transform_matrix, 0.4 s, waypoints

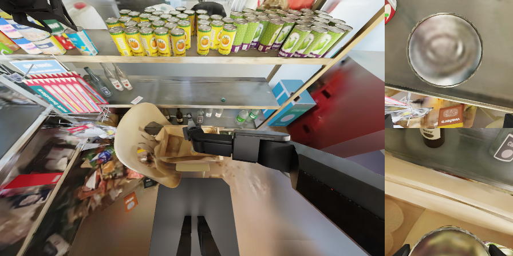R 535 34 -341, 59 15 -79, 27 -96 2, 53. L 680 464 98, 54 11 -84, 20 -98 0, 76. Base. Camera 217 25 246, 49 0 -87, 1 -100 1
right matrix: 0.760 0.273 0.589 0.535 0.227 -0.962 0.154 0.034 0.609 0.017 -0.793 -0.341; gripper: 0.053
left matrix: 0.820 0.203 0.536 0.680 0.171 -0.979 0.109 0.464 0.547 0.002 -0.837 0.098; gripper: 0.076
base: 0.000 0.000 0.000

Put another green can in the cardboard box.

right matrix: 0.768 0.269 0.581 0.535 0.224 -0.963 0.150 0.031 0.600 0.015 -0.800 -0.400; gripper: 0.012
left matrix: 0.818 0.203 0.538 0.697 0.175 -0.979 0.103 0.463 0.547 0.010 -0.837 0.098; gripper: 0.077
